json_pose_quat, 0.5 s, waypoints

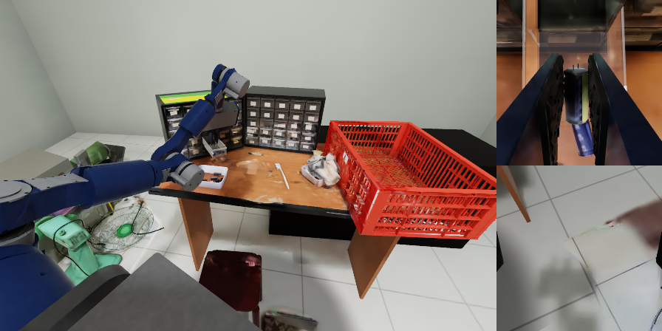R 567 -391 -266, 74 0 -68, -1 -100 -1, 86. L 668 565 100, 24 39 -89, 86 -51 1, 13. Base. Head 33 34. Camera 101 28 487, 70 46 -55, 55 -84 0
{"right": {"position": [0.567, -0.391, -0.266], "rotation": [0.003, -0.915, 0.008, -0.403], "gripper": 0.086}, "left": {"position": [0.668, 0.565, 0.100], "rotation": [0.113, -0.843, -0.484, -0.205], "gripper": 0.013}, "base": [0.000, 0.000, 0.000], "head": [0.571, 0.592]}

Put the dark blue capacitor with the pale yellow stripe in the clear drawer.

{"left": {"position": [0.670, 0.567, 0.092], "gripper": 0.006}, "head": [0.570, 0.592]}
